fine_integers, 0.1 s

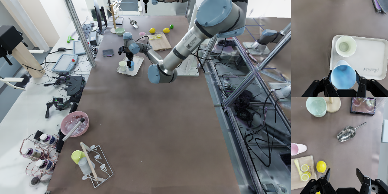R 428 -824 218, -2 -6 -100, 6 -100 6, 88. L 566 73 97, 0 0 -100, -18 -98 0, 77. Camera 400 1125 1028, 1 -58 -82, -100 -2 0
42809,-82395,21768,30800,846,-370,8760,56636,7313,9675,-31270,2834,51,7707

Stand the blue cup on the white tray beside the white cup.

42809,-82395,21769,30799,847,-370,8760,56515,7364,9419,-31267,2829,50,3730
